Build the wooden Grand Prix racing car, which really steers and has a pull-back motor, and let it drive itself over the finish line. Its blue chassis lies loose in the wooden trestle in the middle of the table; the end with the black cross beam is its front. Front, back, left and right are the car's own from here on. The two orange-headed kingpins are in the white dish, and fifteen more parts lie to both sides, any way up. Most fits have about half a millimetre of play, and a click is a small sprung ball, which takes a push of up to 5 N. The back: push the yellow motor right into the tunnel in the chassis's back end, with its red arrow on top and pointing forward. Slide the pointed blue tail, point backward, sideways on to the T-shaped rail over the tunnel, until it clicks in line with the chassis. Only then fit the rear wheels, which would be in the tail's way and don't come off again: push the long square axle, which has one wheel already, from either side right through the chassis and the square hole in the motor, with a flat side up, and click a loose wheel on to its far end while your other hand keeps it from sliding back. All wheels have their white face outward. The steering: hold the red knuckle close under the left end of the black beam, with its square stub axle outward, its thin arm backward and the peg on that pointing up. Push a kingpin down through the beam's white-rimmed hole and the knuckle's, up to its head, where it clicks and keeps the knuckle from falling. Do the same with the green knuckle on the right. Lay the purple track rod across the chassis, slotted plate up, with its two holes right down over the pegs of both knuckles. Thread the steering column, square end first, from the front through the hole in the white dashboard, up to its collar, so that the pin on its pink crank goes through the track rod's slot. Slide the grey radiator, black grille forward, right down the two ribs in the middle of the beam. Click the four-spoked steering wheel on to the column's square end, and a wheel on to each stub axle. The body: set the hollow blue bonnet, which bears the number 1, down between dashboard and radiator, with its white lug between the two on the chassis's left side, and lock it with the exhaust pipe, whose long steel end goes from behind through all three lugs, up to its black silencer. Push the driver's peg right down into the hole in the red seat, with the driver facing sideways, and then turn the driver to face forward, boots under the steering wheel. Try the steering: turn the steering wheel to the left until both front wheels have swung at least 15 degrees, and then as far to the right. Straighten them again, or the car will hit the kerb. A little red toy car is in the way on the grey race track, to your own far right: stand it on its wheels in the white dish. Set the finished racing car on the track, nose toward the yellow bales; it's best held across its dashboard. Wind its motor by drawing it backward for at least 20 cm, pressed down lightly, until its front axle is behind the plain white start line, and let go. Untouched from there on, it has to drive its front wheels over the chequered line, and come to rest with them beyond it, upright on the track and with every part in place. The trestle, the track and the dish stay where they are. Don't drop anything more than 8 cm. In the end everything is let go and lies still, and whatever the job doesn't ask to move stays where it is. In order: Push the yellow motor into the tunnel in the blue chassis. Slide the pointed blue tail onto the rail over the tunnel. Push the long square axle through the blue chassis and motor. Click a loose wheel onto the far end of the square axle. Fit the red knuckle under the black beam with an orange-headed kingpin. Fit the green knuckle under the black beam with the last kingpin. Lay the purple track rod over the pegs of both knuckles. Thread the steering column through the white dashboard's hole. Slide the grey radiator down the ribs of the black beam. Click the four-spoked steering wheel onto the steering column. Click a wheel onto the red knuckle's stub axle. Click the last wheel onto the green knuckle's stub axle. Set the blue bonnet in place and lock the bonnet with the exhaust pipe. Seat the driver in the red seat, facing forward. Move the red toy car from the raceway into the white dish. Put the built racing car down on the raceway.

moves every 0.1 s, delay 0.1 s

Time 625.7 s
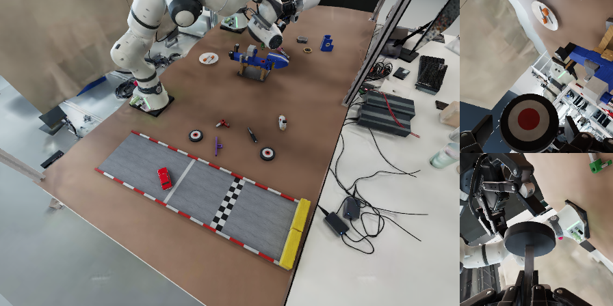C556 R540641589487511599453587484013e452577481 L548647599408516465536566435087e556560695

L489498493499497502500
L488498492499497502500
L488497492499497502500
L490497493499496502500
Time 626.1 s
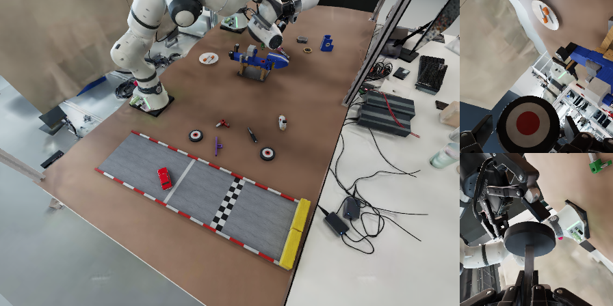C556 R540641589488511599453587484013e452577481 L546648598407516466536567435087e556559694

L493497495499496502500
L495496496499496501500
L496496496499497501500
L497496496499497502500
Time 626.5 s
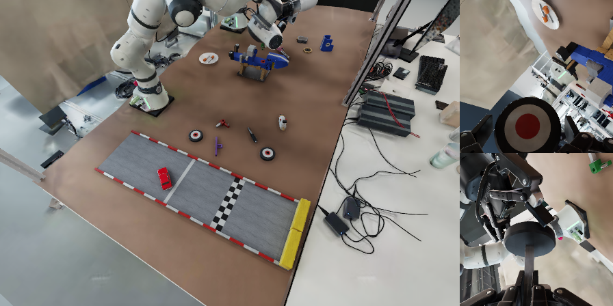C556 R540641589488511599453587484013e452577481 L545648597408516465536567435087e555559694

L497496496499497502500
L497497497499497502460
L498498498499498501460
L499499500499499500460
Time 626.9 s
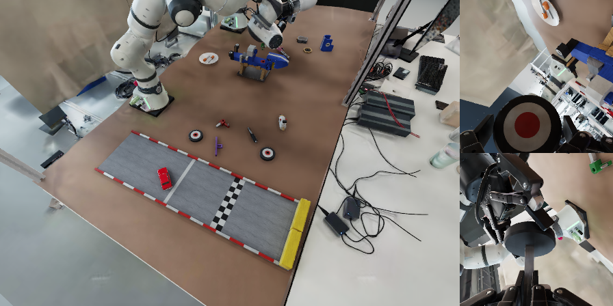C556 R540641589487511599453587484013e451576481 L544647596408515463537567436077e555559694

L500499500499500500460
L501499500499500500460
L501500500499500500460
hold
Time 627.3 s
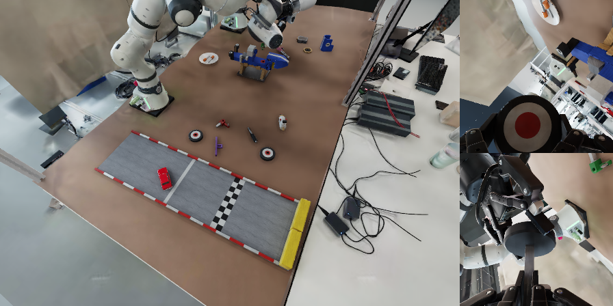C556 R540641589487511599453587484013e451576481 L544647596408515463537567436077e554558695

hold
hold
hold
hold
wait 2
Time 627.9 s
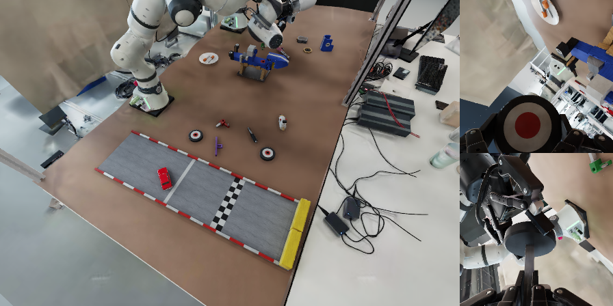C556 R540641589487511599453587484013e451576481 L544647596408515462537567435077e554558695

hold
R500501499500501500515
R500501499500501500515
R500501499500501500515
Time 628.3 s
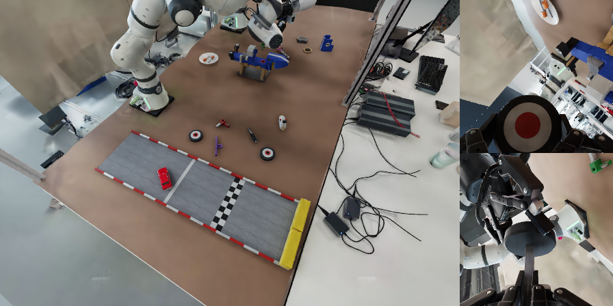C556 R539641589487511599453587484020e451576481 L544647596409515462537566435077e554558695

R501500500500501500508
hold
L498499500
L498499500
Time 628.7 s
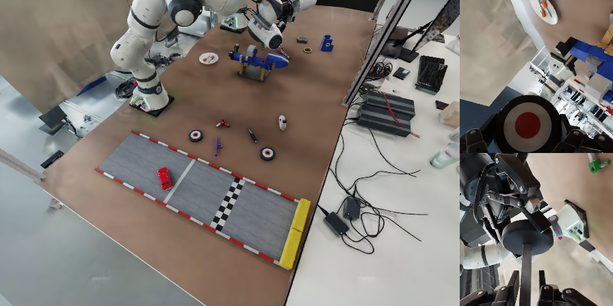C556 R539641589487511599453587484028e451576481 L545647596409515462538566435077e554558695

L498499500
hold
hold
hold
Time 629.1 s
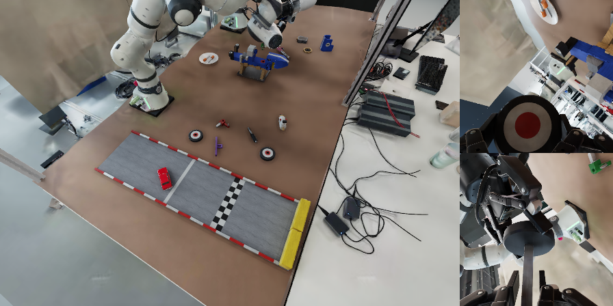C556 R540641589488512599453587484028e451576481 L544647596409515462538566435077e554558695

hold
hold
hold
hold
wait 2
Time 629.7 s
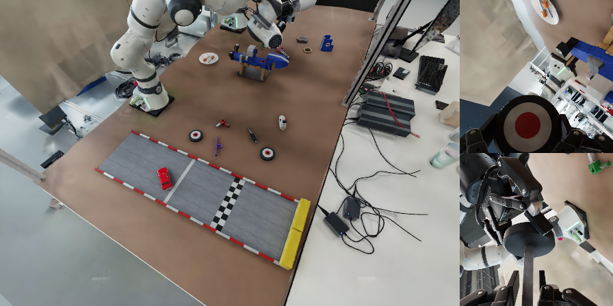C556 R540641589488512599453587484028e451576480 L544647596409515462537567435077e554558695

hold
R501498486 L503485501500499499490
R503497471 L505470502501499497490
R503496467 L506465502501498497490
R501495461498498498534 L518462506502496494490
R497496459496495496534 L528464511503495491490
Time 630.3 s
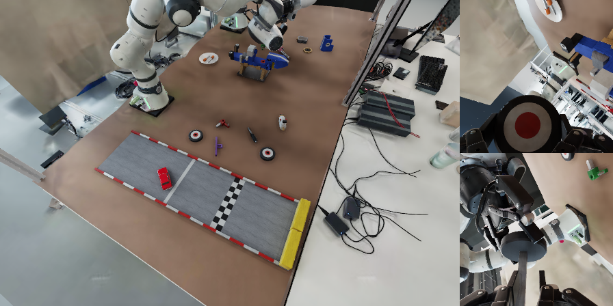C556 R543640581491511599452587486031e450575478 L545641596409516462538567436077e551556697

R495498458494494494531 L536467515503494490490
R495500464492493492522 L542482518504494490490
R495502471490493490514 L544498520504494490490
R495503478488492489505 L545511521505495490490
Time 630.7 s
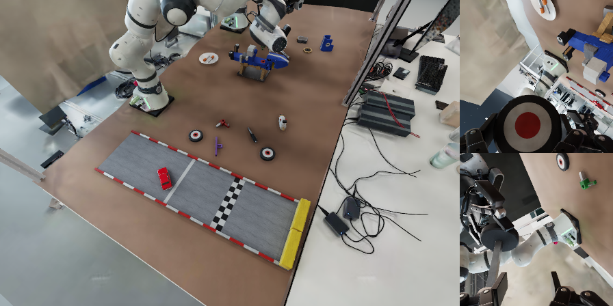C556 R544640570490518598459589479062e448573475 L556633600413524457548565441077e546552700

R495502486491493492500 L533513516504497492490
R497503487491492491500 L532522512504497491490
R498506486490492490500 L532529508505497490490
R500508484489491489500 L537537507505497489490
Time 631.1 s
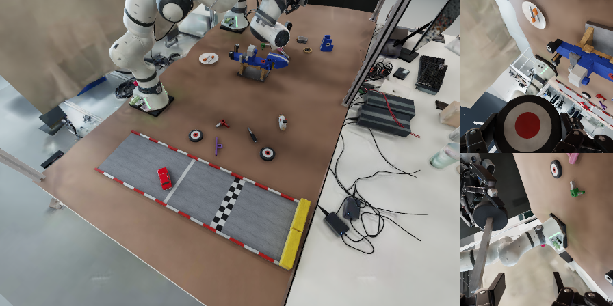C556 R543641566488528595468590470062e446571475 L564637604416530454553565445077e546552702

R501507488491493491500 L531531505503498491490
R501507488490492491500 L531535504503497491490
R502508487490492490500 L531540503503497490490
R502510485488491489500 L533546504503497489490
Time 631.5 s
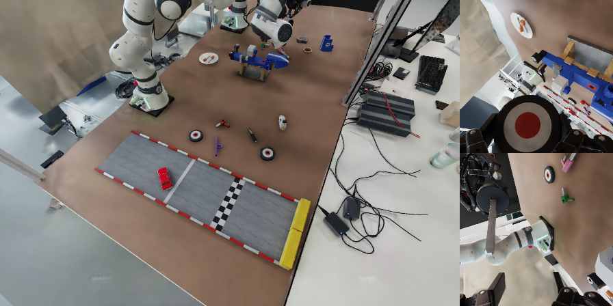C556 R543642562487537592478589461062e445569476 L571646606420537453559564451077e549554702

R503508488491493491500 L527537503502498490490
R503509488490493491500 L524540502502499490490
R504510487490492490500 L523543500502498489490
R505512486488491488500 L524549499503498488490
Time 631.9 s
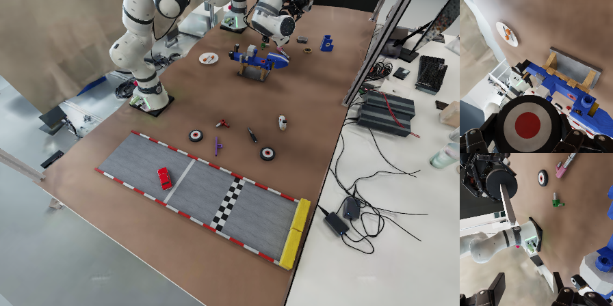C556 R543644559486545588488588453062e444568477 L577656607425544451565561455077e553556701

R505510489490493490500 L519541499502499490490
R506511489490493490500 L515543498502499489490
R506512488489492489500 L514547497503499488490
R506514485488491488500 L513553496504499487490
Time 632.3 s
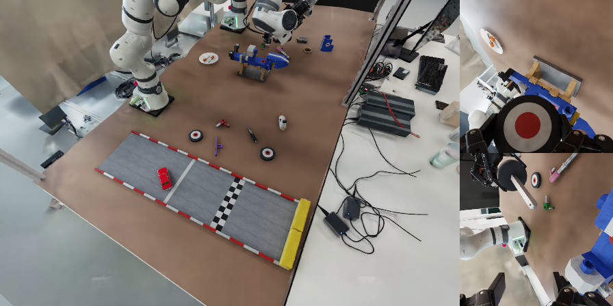C556 R544646556486554583500584446062e443568478 L581667605429550450570558459077e557558699

R506512488490493491500 L510543499503500489490
R506512488490492490500 L507544498503500490490
R507514487489491489500 L506546497502500490490
R507515485489490488500 L505549496502500490490
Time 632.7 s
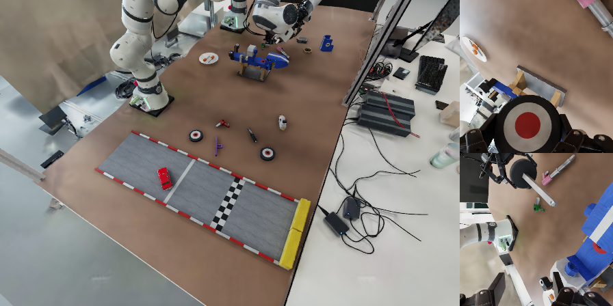C556 R545648552486562578512579439062e443567479 L582679603434556450575555463076e560561696

R508517483487489486500 L501545491502500491490
R508519481485487484500 L498539486501501493490e508513482
R508521480484485483500 L499526488500501494490
R507522481484484483500 L503515491499501495490
